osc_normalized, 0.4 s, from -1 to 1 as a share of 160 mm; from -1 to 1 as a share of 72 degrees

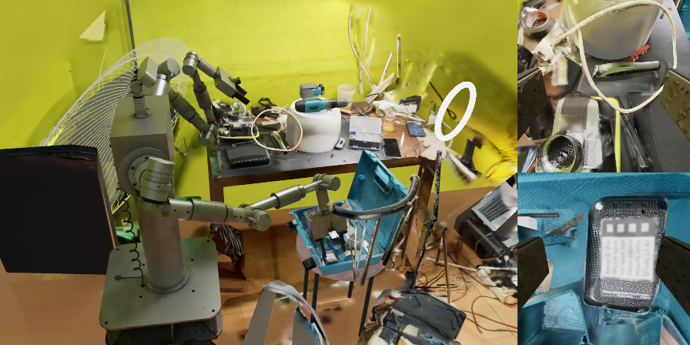R 629 -187 73, 18 -33 -93, -98 -16 -13, 72. L 358 433 460, 74 2 -67, 1 -100 -2, 78. Camera 142 -1491 1376, 12 82 -56, 99 -14 0

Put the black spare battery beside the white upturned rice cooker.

[-0.048, 0.002, -0.014, 0.001, 0.022, -0.008, -0.79, 0.000, 0.000, 0.000, 0.000, 0.000, 0.000, -1.00]
